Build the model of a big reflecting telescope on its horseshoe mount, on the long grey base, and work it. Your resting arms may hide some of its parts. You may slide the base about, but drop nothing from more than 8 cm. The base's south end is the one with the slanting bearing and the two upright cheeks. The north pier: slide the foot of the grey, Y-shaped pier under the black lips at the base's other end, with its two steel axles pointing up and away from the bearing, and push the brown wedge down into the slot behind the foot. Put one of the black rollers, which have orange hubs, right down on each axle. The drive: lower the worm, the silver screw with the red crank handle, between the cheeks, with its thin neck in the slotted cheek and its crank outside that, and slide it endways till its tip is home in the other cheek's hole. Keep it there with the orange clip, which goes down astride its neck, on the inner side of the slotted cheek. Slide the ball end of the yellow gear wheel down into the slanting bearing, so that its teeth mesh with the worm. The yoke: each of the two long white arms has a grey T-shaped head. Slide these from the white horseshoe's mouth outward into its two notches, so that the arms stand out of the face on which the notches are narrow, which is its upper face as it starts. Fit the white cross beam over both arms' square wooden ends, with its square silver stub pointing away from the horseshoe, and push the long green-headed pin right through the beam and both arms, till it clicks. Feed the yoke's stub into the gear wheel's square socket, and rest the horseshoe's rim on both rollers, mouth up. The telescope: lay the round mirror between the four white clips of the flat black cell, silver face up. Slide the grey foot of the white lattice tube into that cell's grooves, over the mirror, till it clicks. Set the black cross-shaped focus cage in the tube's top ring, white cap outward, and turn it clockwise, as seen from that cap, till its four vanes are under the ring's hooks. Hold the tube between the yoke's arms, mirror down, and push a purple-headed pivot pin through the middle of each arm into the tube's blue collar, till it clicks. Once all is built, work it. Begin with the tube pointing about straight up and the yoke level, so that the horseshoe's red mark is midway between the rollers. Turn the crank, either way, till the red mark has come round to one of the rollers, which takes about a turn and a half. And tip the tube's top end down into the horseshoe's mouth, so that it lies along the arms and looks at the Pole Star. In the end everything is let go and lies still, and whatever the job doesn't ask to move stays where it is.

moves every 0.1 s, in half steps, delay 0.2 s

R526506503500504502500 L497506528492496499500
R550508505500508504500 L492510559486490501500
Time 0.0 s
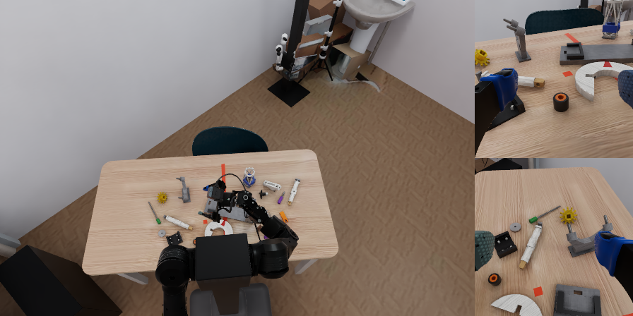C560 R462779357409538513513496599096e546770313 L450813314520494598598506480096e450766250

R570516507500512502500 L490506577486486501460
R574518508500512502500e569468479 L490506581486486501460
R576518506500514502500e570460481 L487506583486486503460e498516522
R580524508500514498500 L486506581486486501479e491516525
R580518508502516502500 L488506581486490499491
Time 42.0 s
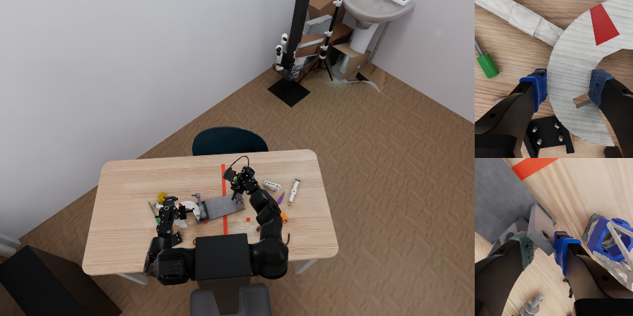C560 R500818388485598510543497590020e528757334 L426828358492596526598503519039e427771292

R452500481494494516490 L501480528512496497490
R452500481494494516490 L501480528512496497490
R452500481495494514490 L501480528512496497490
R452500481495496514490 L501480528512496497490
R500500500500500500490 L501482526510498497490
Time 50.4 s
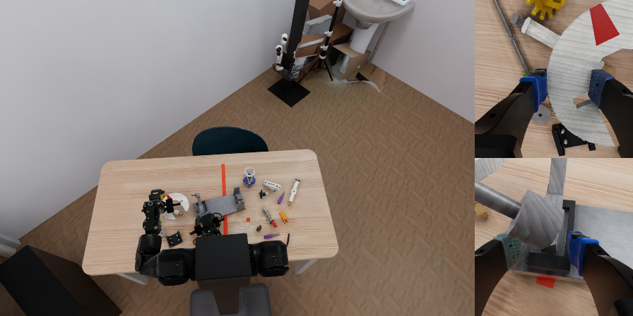C560 R457829359460544581590503543045e516778300 L414817363494594532598499520039e421767294

R496494504500500500470
R496496502500500502484
R498496504500500502484
R498498502500500500484
R498496502
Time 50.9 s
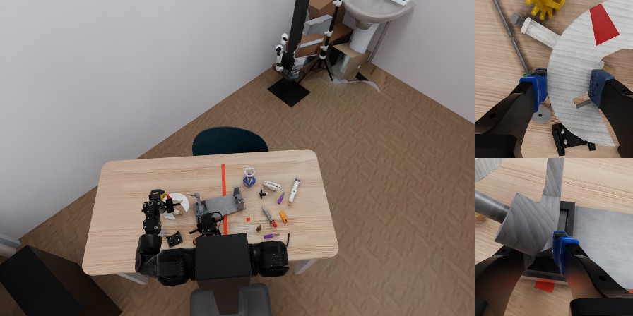C560 R457829360461544581590503542017e515778301 L414817363494594532598499520039e421767294

R498496502
R498496502
R498496502
R498496502
R498496502
R498496502
R498498502
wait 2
R498498502
R498498504
R498496504
R503496492502496502490
R510496483502494500490
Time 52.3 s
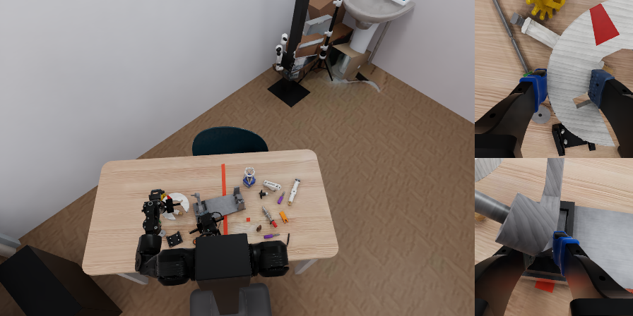C560 R457829360461544581591502542017e516778301 L414817363494594532598499520039e421767294

R513496475502492500490
R515498473502492500490
R515498473502492502490
R517498472502492502490
R517498474502492500490
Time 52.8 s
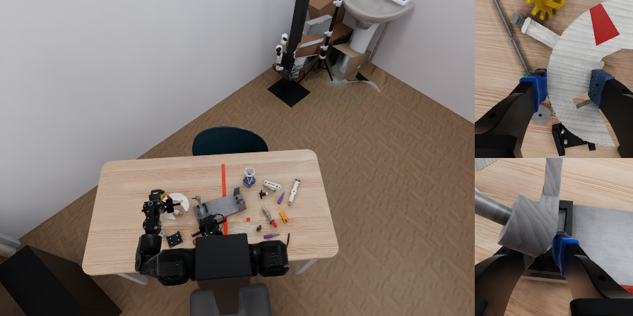C560 R460829356457544579589503546017e521779299 L414817363494594532598499520039e421767294

R516496478502492500490
R510498485
R507498487502494500490
R507496487502492500490
R508496483502488500490
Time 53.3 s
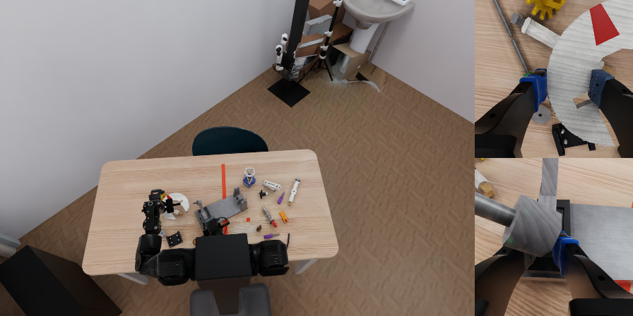C560 R463829352454545577586503550016e527780297 L414817363494594532598499520039e421767294

R510496485502488500490e522500486
R507498491502492500490e512500485
R507498489502496502490
R509498487502494502490
R505496488502494502490
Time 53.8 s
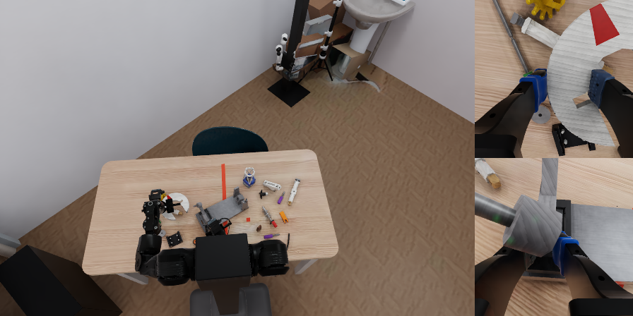C560 R465829350449545573583502556016e531779295 L414817363494594532598499520039e421767294

R501496494
R498496496
R498494496
R498496496
R496494496
R498496498
